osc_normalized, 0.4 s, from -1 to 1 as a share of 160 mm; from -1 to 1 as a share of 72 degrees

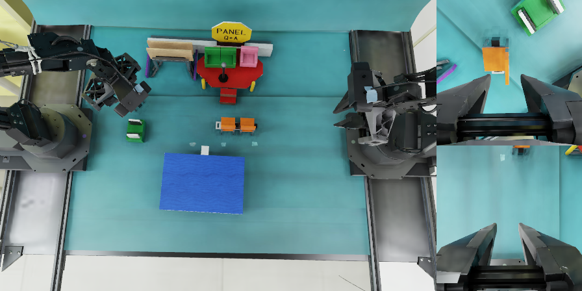R 13 -270 224, 1 47 -88, 100 -1 0, 25. L 105 263 117, -1 -1 -100, -76 65 0, 34. Camera -205 1 869, 22 0 -97, 2 -100 0

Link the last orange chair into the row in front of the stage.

[0.000, 0.000, 0.000, 0.000, 0.000, 0.000, 0.25, -0.007, 0.005, -0.113, 0.009, 0.004, 0.000, -0.03]
